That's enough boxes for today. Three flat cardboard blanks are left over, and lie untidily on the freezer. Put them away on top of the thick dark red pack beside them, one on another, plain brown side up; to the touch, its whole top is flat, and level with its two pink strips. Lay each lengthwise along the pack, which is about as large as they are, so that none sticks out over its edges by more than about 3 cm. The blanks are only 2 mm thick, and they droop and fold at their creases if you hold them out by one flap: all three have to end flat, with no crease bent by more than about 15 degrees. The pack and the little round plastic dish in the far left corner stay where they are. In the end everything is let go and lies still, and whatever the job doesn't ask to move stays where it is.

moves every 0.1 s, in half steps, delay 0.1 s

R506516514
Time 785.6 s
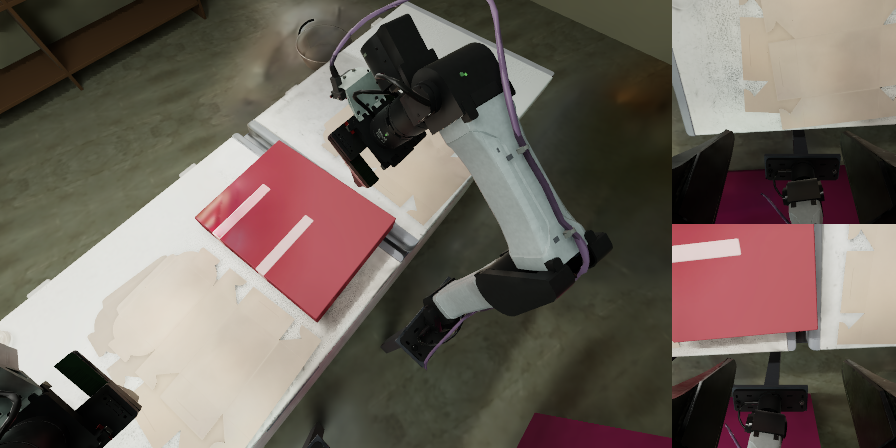C565 R518622336467588533570499572087 L424621237466589532571501570087

R511534529499500499500
R518552546498500496500
R517556556500498497500
R511558562500494497500
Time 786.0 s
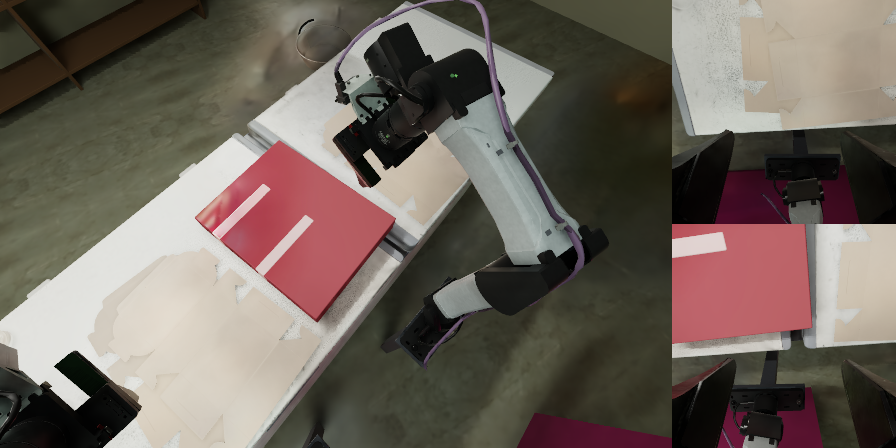C565 R521629340471591531572499569087 L424621237466589532571501570087

R502540548501494499500
R502542548501492499500
R505546551501492499500
R514560559498494496500
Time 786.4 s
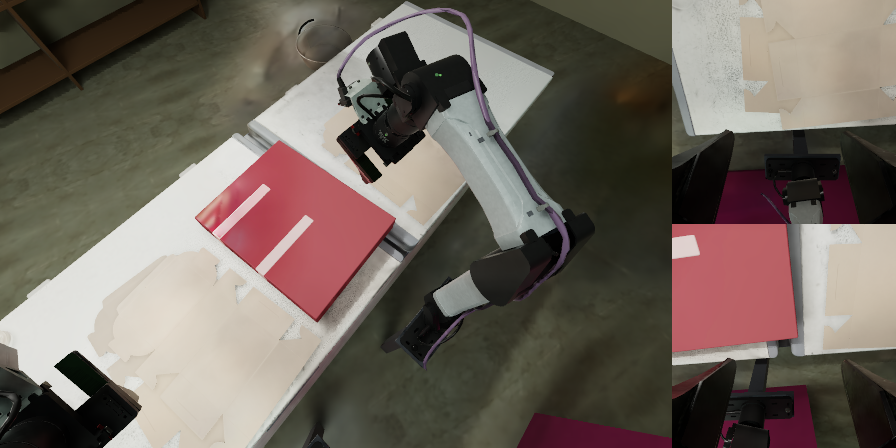C565 R524637347474592530571497570087 L424621237466589532571501570087

R508546548497494497500
R506546546499494499500
R509548549500494497500
R514560556498496496500
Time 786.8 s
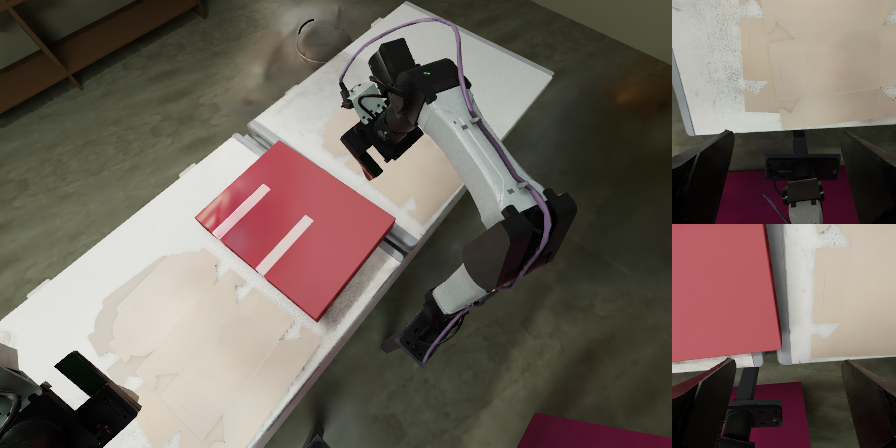C565 R526646355477593528571496570087 L424621237466589532571501570087

R509548543497496497500
R510550545498496496500
R515552549498496496500
R520564559498496493500
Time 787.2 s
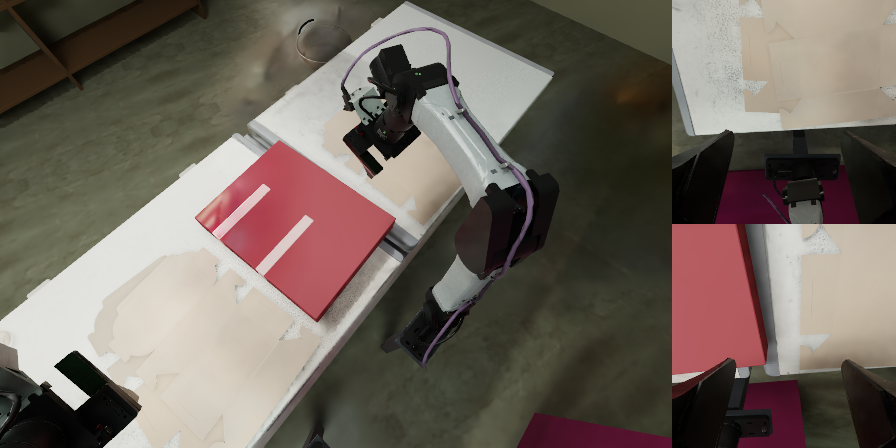C565 R528653361479594526571496570087 L424621237466589532571501570087

R516552545497496494500
R516554542495496493500
R517556543498496493500
R522570553498498490500
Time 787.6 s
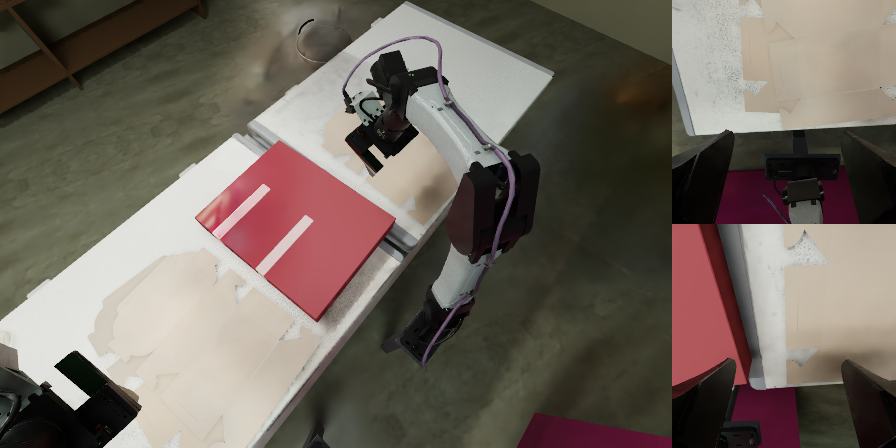C565 R530662368482596523570496571087 L424621237466589532571501570087

R520554540498498493500
R517558529498498493500
R514556521500498492500
R514562518498498490500
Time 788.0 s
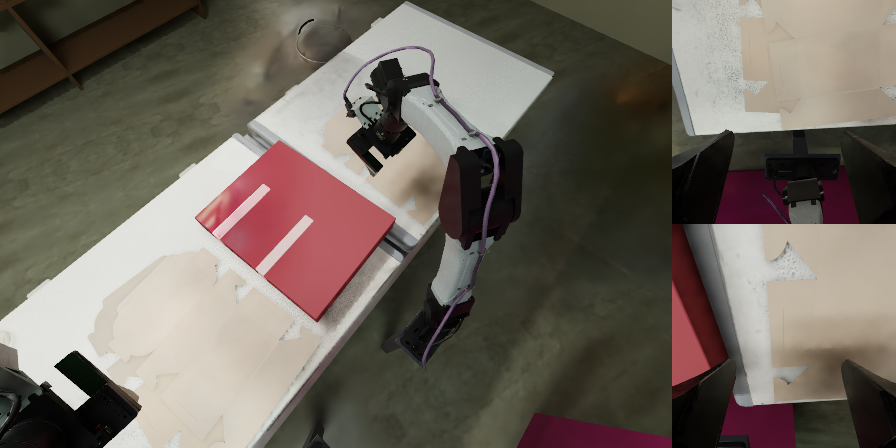C565 R531671373484596522570495571087 L424621237466589532571501570087

R515562516497498492500
R513552515498498493500
R512542511
R512534508
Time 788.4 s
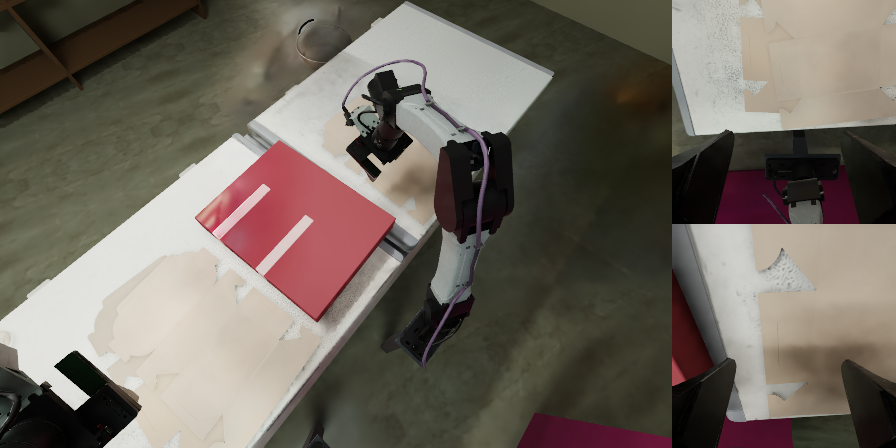C565 R532679374486597521569495572087 L424621237466589532571501570087

R512532505
R512530505
R511530502
R511532502
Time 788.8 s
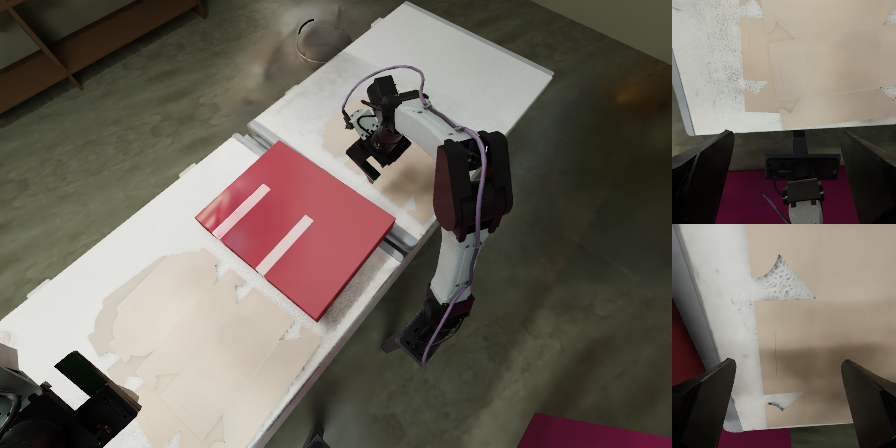C565 R532682375485596522569494572087 L424621237466589532571501570087

R513530501
R513524501
R511518500
R511514500
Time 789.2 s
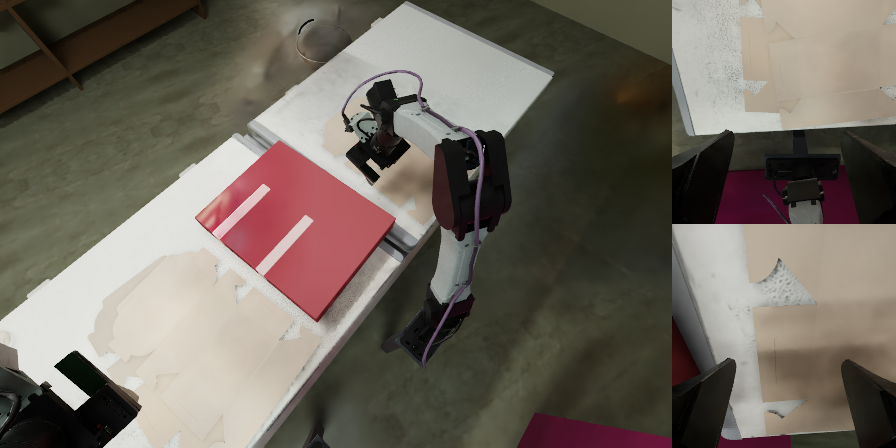C565 R532684375485596522569494572087 L424621237466589532571501570087

R513514498496500496500
R514514497496500496500
R514514497496500496500
R511512497496500496500
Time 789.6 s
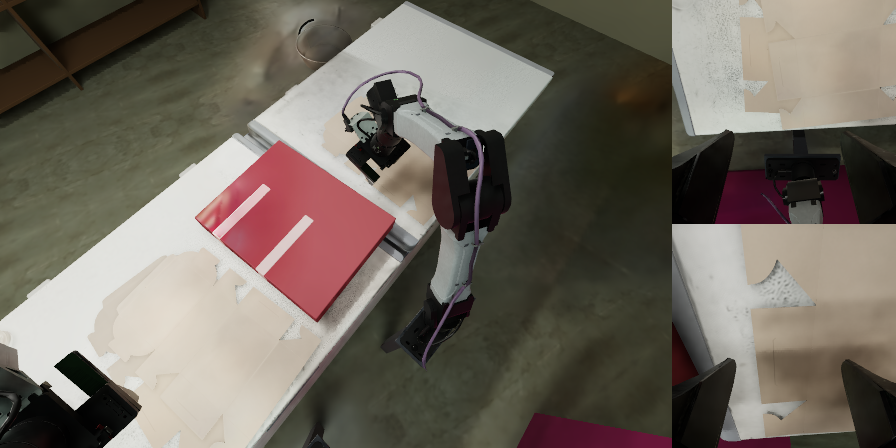C565 R532685375486597522569494572087 L424621237466589532571501570087

R507508495
R503504497
hold
hold
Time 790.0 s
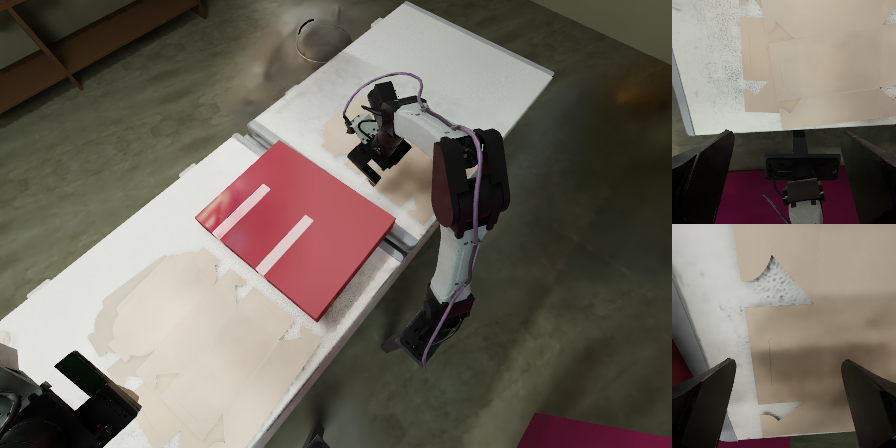C565 R533686375487597521569494572087 L424621237466589532571501570087

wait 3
R500510503
R498518509
R496522513
R496520513
R496514516
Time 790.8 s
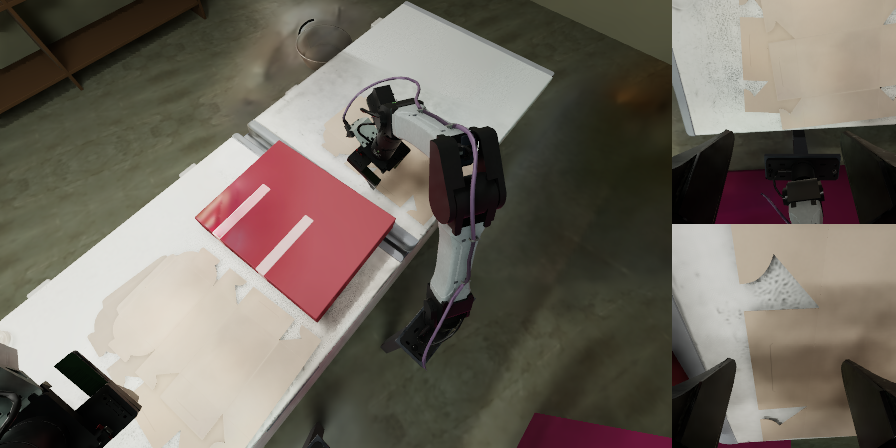C565 R533690374488598517569496572087 L424621237466589532571501570087

R496512516507502501500
R496510513507502501500
R498514509
R496516510
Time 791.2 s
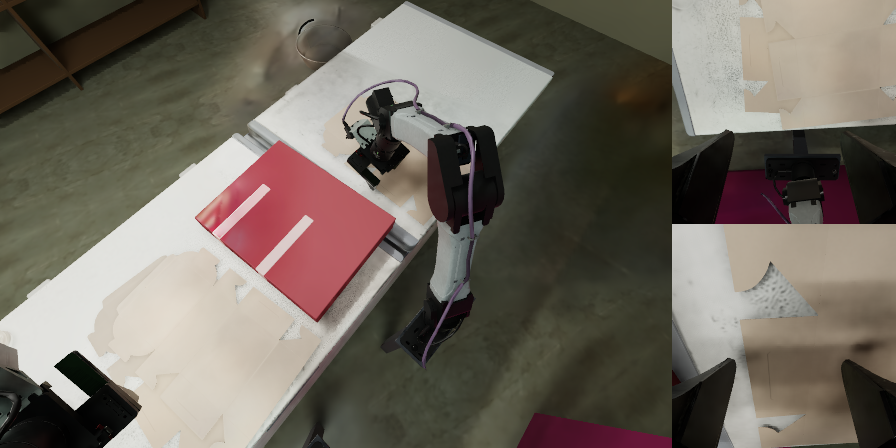C565 R533691375488598519569495572087 L424621237466589532571501570087

R496514510
R496510510
R496504510
R496504510
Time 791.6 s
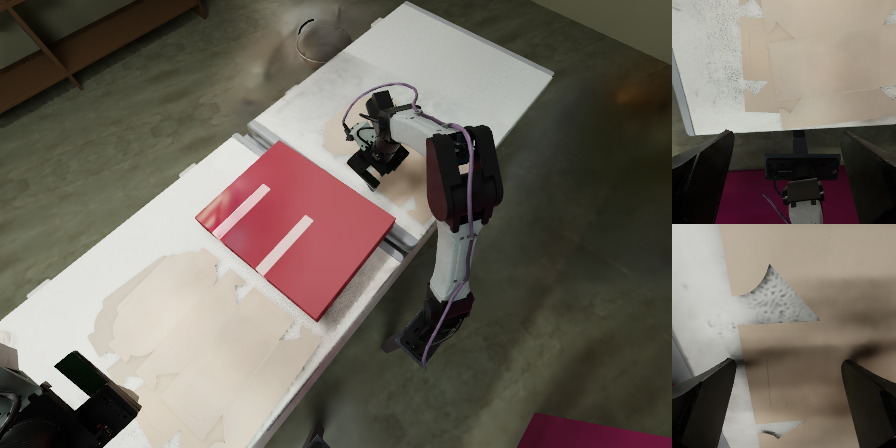C565 R533693375488598519569495572087 L424621237466589532571501570087

R496504510
R496504510
R496504510
R496504510
R496504510
R496504510
R496504510
R496504510
R496504510
R496504510
R496506510
R495510509
R496510510504502501494
R498510511504502501494
R499510513504502501493
R502510513
R503510514504502501495
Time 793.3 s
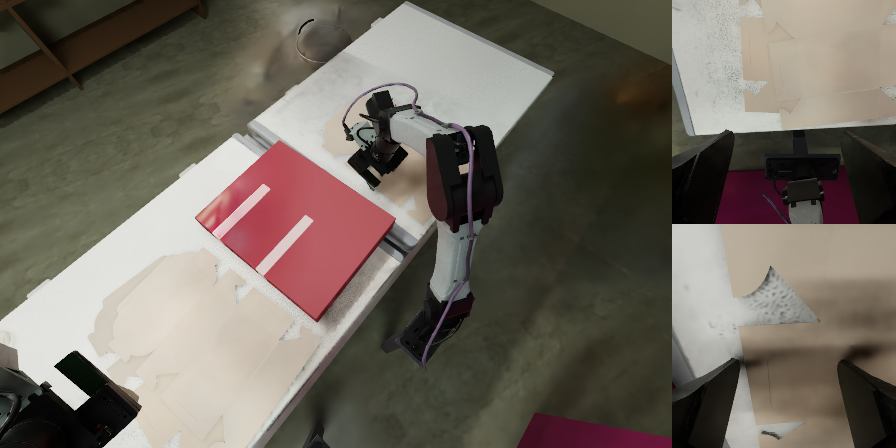C565 R533693375488597519569495572079 L424621237466589532571501570087

R505510515
R505510515504502501495
R506508517
R506508517504502498495
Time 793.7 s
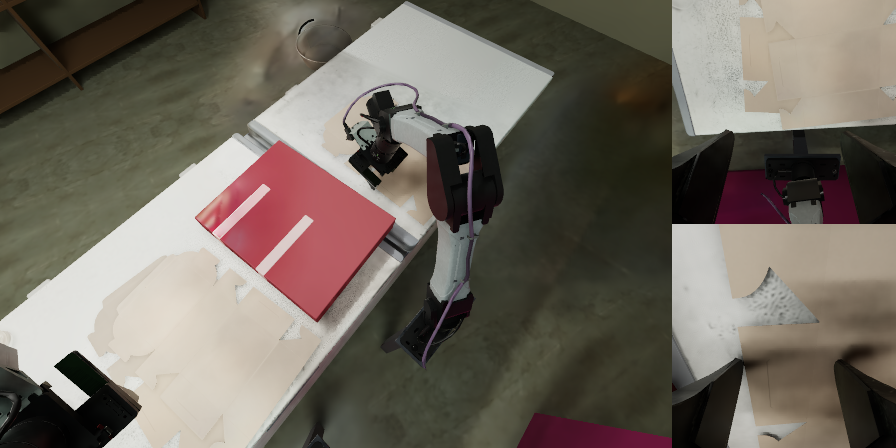C565 R533693375487597519570495572073 L424621237466589532571501570087

R508508518
R508508518504500498495
R511508518
R511508518
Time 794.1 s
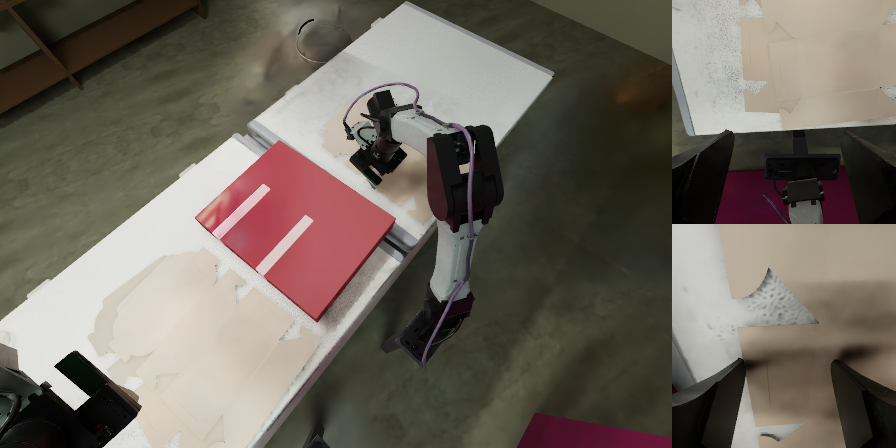C565 R533693376487597519570496572068 L424621237466589532571501570087

R509508517
R508508518
R508508515
R508508515
R506508514
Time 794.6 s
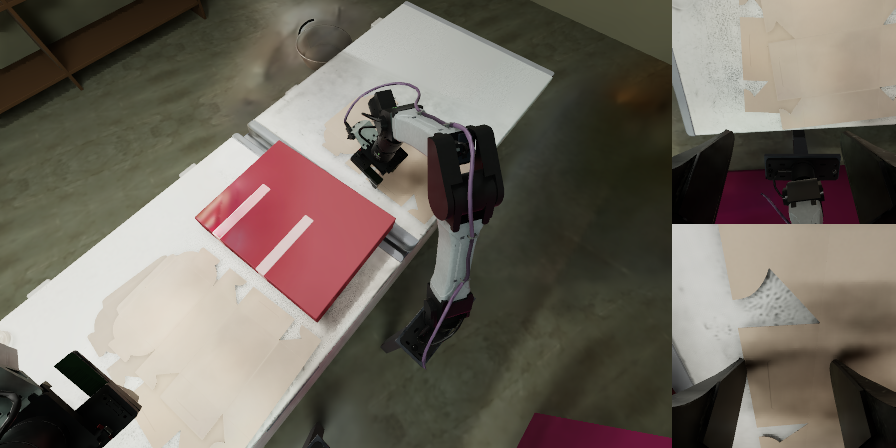C565 R534693376486597519570496572068 L424621237466589532571501570087

R506508514
R505508513
R505508513
R503510511
R503508511
R505508510
R505508510
R505508510
R505508510
R505508510
R505508510
R505508507493500507500
R504506501482500516500
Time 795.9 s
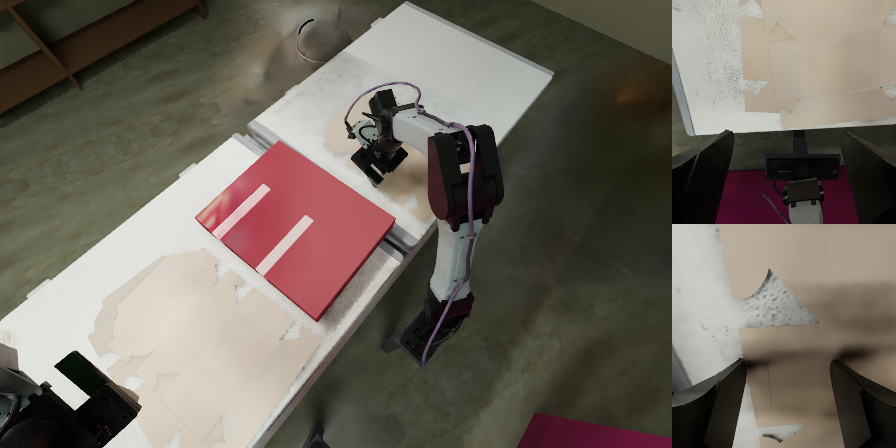C565 R534693377486597519570496571068 L424621237466589532571501570087

R504502501474500525500
R500498492467500530500
R489500474470498527500
R480502460474496520500
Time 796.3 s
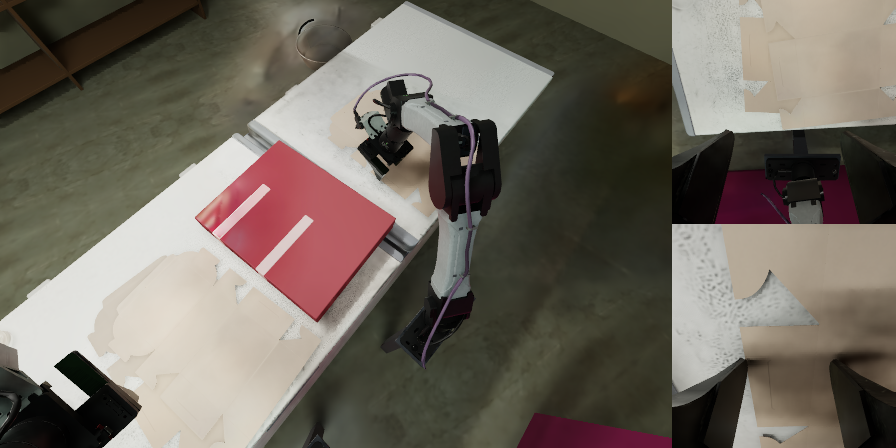C565 R537692383478596515571506570067 L424621237466589532571501570087

R474504452482494511519
R469504448483496506519
R469504448487496502512
R474504452490498502500
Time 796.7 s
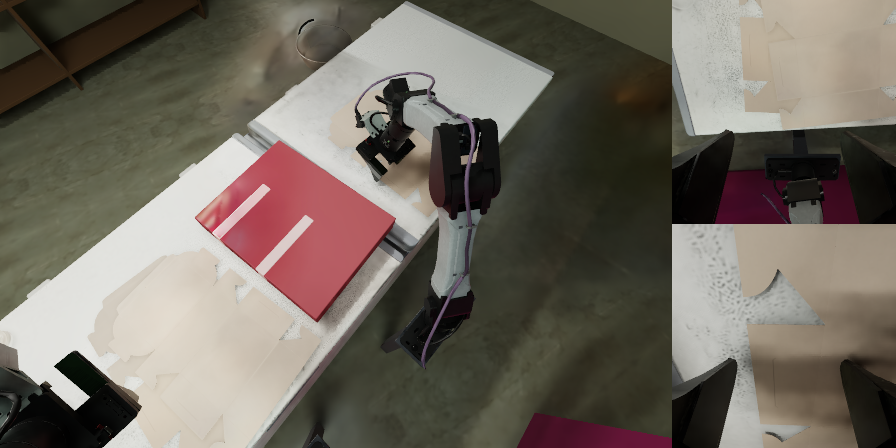C565 R536692381476596513570507571086 L424621237466589532571501570087

R478510453498500493500
R478514453506500484500
R480512454502502489500
R480506457496504496500
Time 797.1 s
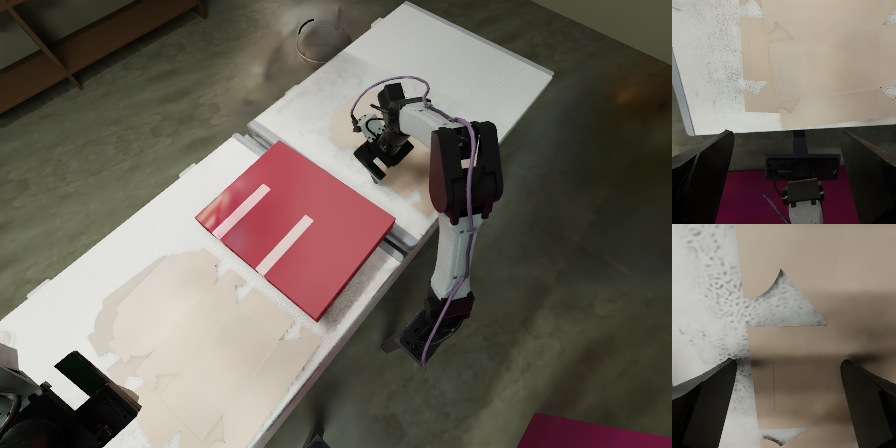C565 R535693380483596520569497573085 L424621237466589532571501570087

R484506464492504500500
R487506467490504502500
R487506467490504502500
R486506465490502502500
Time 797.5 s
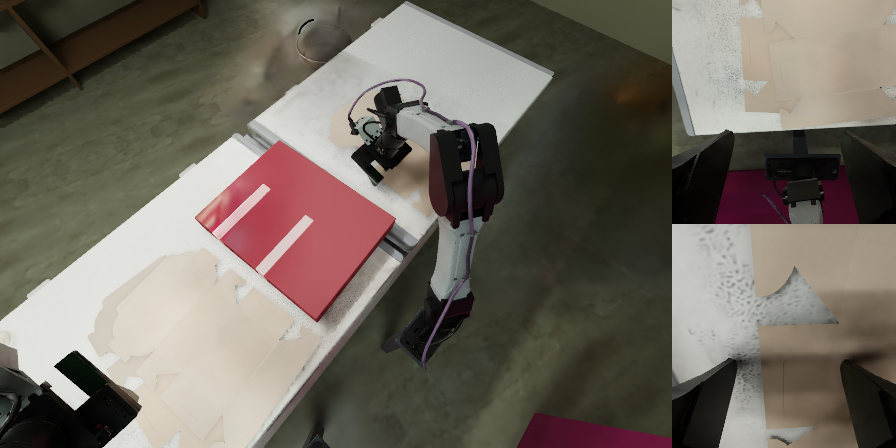C565 R535693379483596520569497572085 L424621237466589532571501570087

R486506465490502502500
R487506467490502502500
R487506467490502502500
R487506467490502502500
R486506465490502502500
R486506465490502502500
R486506465490502502500
R494502483493502499500
R498498496494502497500
R500496500494502497500
R500492503494502497500
R502486507
R505486510
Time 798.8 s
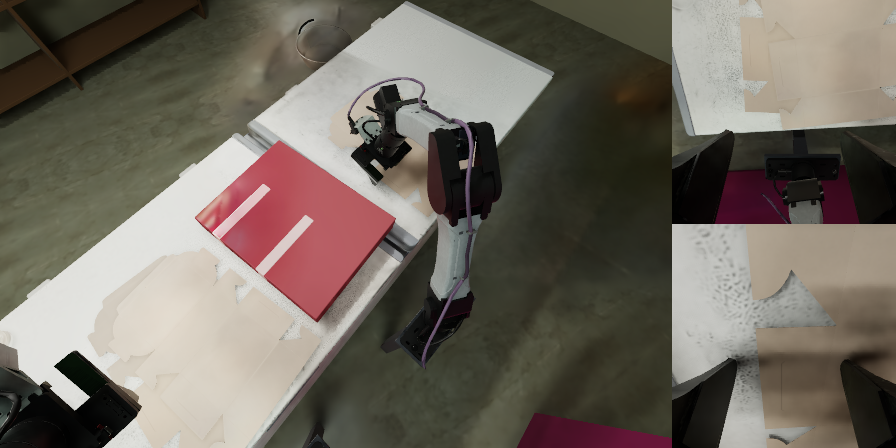C565 R535693381485597519570497572085 L424621237466589532571501570087

R509486511
R507486510
R503490503
R497494497
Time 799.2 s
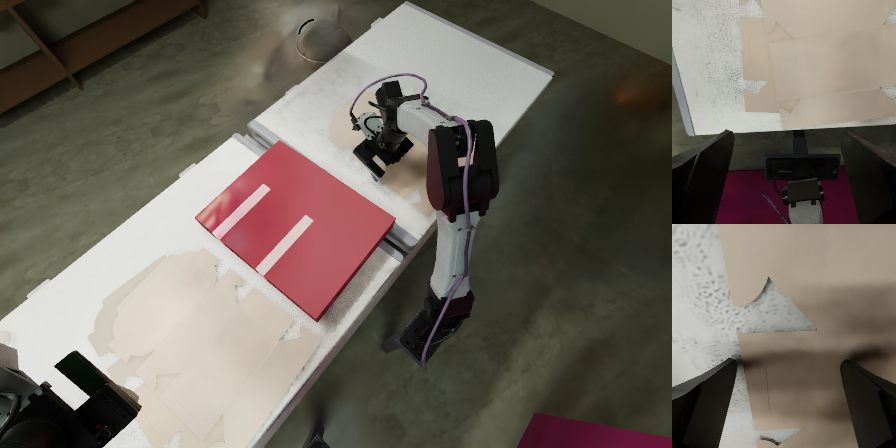C565 R537693384485597520570497571085 L424621237466589532571501570087

R495500493
R495506493
R495506490
R495506490
R495506490
R495506490
R495506490
R495506490
R495506490
R497506492
R497506492
R497506492
R497506492
R497506492
R497506492
R497506492
R501514496500500497500
R504524501501500496500
R506526503501500496491
R507526504501500496491
R507524507503500494491
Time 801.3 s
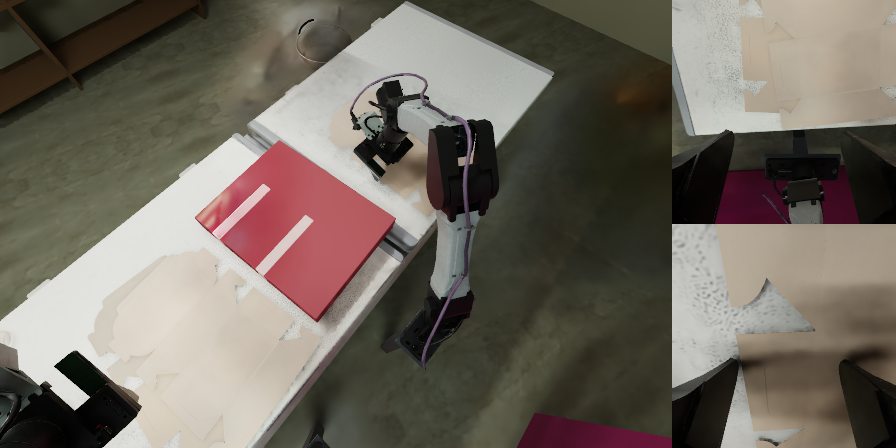C565 R537693383484597519570497571077 L424621237466589532571501570087

R512520508504500493500
R512518508496500502500
R512514508488500508500
R512512508481500515500
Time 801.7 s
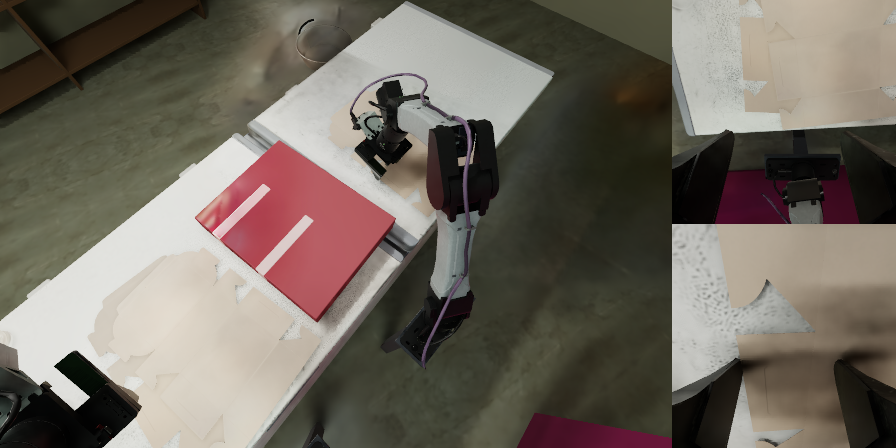C565 R537693384484597519570497572074 L424621237466589532571501570087

R513508504475500521500
R508506491471500525495
R504504484467500527495
R500504479466498528500
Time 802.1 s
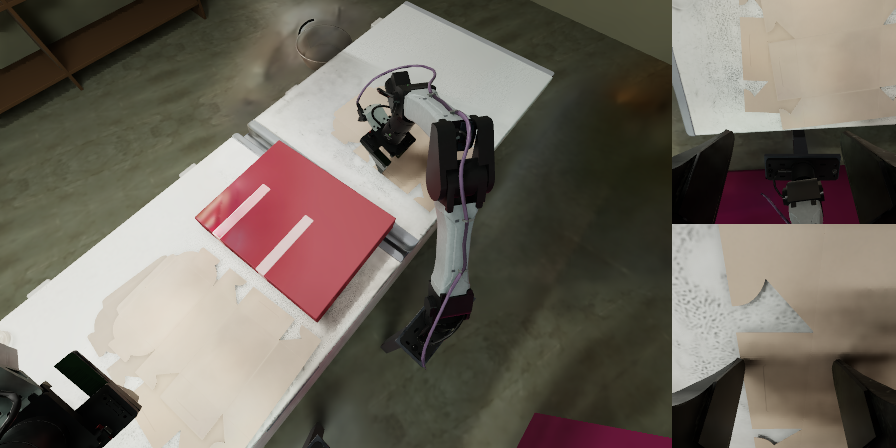C565 R539692389475596511570510571069 L424621237466589532571501570087

R498502476464498530500
R499502475464498530500
R499502477466498528500
R499504477469498525500
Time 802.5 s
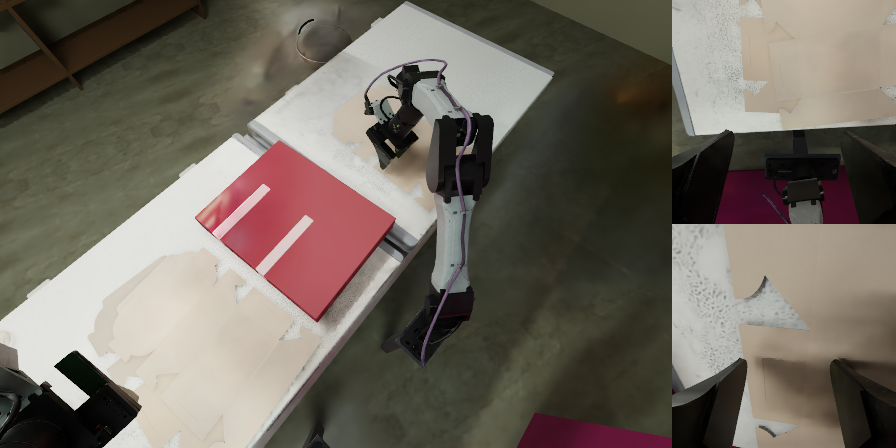C565 R539690389464593500568526569068 L424621237466589532571501570087

R499504477470498524500
R499506477477498517500
R498508476482498511500
R498510476486498506500
